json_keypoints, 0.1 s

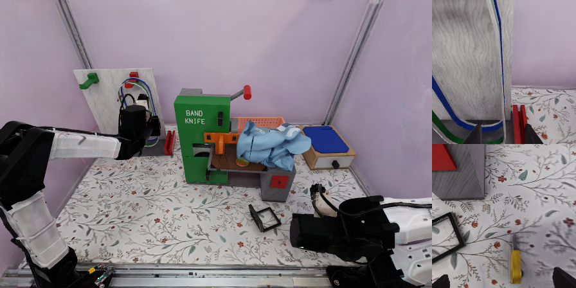R 133 -260 95, 66 -6 -75, -7 -100 1, 93. L 503 265 210, 98 5 -21, 5 -100 -2, 42. Camera -174 6 647, 77 1 -64, 0 -100 -1
{"right": {"points": [53.5, -253.0, 185.0, 136.5, -203.5, 94.1, 128.6, -316.1, 95.7]}, "left": {"points": [385.6, 259.3, 235.4, 504.1, 234.5, 209.0, 501.3, 296.1, 210.4]}}

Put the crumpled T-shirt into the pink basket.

{"right": {"points": [74.0, -232.9, 220.7, 162.8, -179.7, 137.4, 156.8, -293.7, 136.5]}, "left": {"points": [389.7, 260.8, 244.0, 508.6, 235.2, 221.0, 506.3, 295.5, 221.4]}}
